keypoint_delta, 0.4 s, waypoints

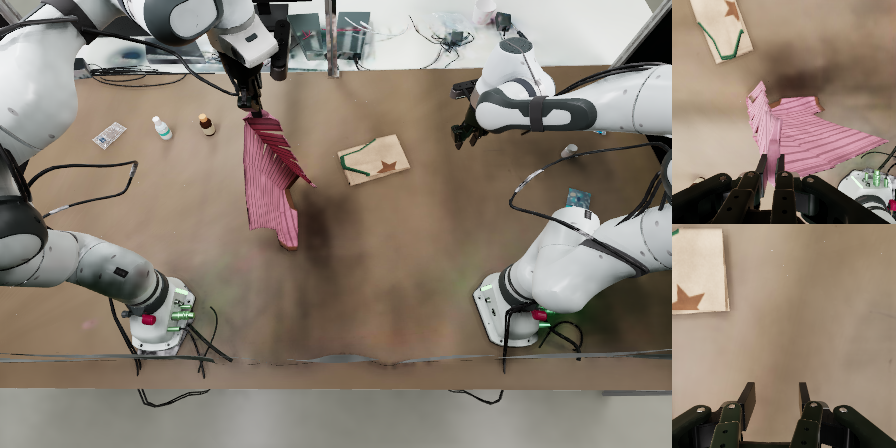R 387 889 699, 0 100 1, 96 0 26, 44. L -184 586 559, 0 100 -1, -2 -1 -100, 12. Camera 1099, -2 90 43, 100 2 0

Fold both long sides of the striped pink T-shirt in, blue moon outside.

R500500500504500501496500499 L446547504496501516500500493
